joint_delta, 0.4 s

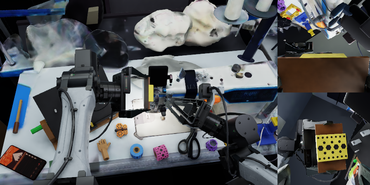R joints 16 50 13 56 -40 79, 234 -30 286, 52 82 24, 46 -2 -89, 82. L joints -3 81 78 -65 65 -81, 272 43 292, 11 -91 -39, 85 -11 51, 89. Camera -95 109 820, 58 -7 -81, -13 -99 0

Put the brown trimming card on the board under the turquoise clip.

R500499500500500500501 L478484454575568424487
